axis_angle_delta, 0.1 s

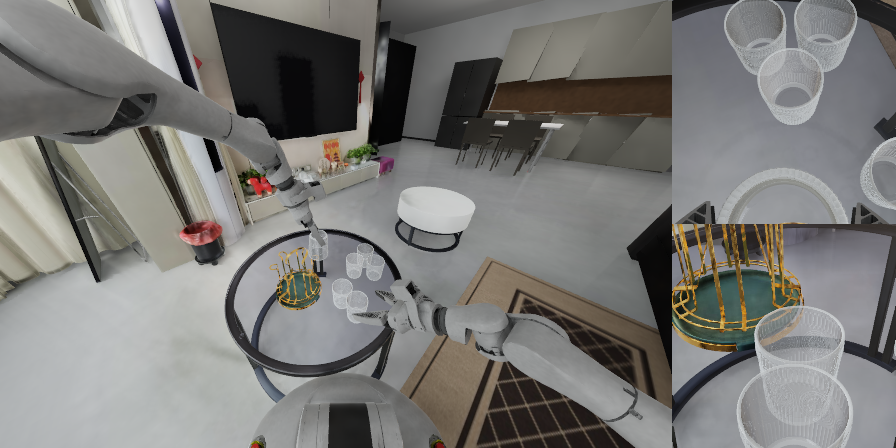R 441 -77 123, 57 59 -58, 71 -70 -1, 113. L 632 91 266, 18 -33 -92, -94 -34 -6, 71. Base. Camera 43 25 696, 84 0 -54, 0 -100 -1

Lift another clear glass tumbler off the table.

right position: 1.9 1.3 -2.0; rotation: -0.11 -0.96 -0.27 0.7; gripper: 11.4
left position: 0.0 0.3 -2.2; rotation: 0.83 -0.38 0.40 0.8; gripper: 5.6
base: 0.0 0.0 0.0
